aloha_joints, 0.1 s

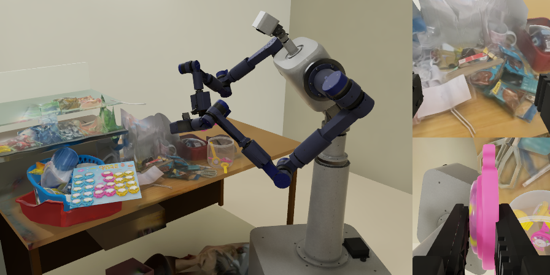R joints -6 60 57 -105 73 112 34, 423 -228 251, -10 32 -94, 30 -89 -34, 10. L joints 12 104 -75 -91 -46 80 38, 540 46 326, 29 -88 -38, -95 -31 -1, 52. Camera 623 1777 914, -10 -93 -34, -99 11 0
[0.201, 1.822, -1.307, -1.590, -0.807, 1.397, 0.656, 0.64, -0.096, 1.041, 0.988, -1.831, 1.271, 1.950, 0.600, 0.13]

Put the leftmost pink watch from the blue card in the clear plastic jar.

[0.201, 1.822, -1.307, -1.590, -0.807, 1.397, 0.656, 0.63, -0.117, 0.969, 0.920, -2.032, 1.205, 2.020, 0.719, 0.00]
